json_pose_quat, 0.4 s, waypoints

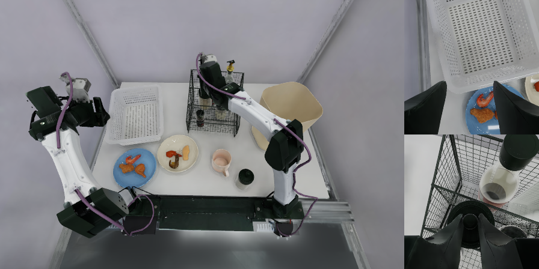R 482 14 248, 86 24 -45, 27 -96 0, 17. L 285 412 290, 83 -6 -56, -7 -100 0, 56. Camera -123 10 837, 51 2 -86, 2 -100 -1
{"right": {"position": [0.482, 0.014, 0.248], "rotation": [0.070, -0.843, -0.116, -0.521], "gripper": 0.017}, "left": {"position": [0.285, 0.412, 0.290], "rotation": [0.017, 0.882, -0.030, 0.470], "gripper": 0.056}}

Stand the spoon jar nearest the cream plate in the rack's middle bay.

{"right": {"position": [0.487, 0.014, 0.193], "rotation": [0.076, -0.836, -0.115, -0.532], "gripper": 0.000}, "left": {"position": [0.285, 0.411, 0.290], "rotation": [0.018, 0.882, -0.035, 0.470]}}
